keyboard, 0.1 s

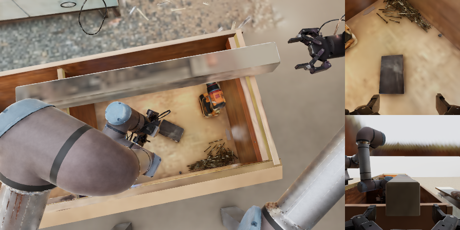R 395 791 381, -99 4 -16, -16 1 99, 88. L -84 1097 172, 30 95 -4, -44 10 -89, 87. Camera 1229, 0 98 22, 100 0 0

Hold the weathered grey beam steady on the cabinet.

L> d2 f3
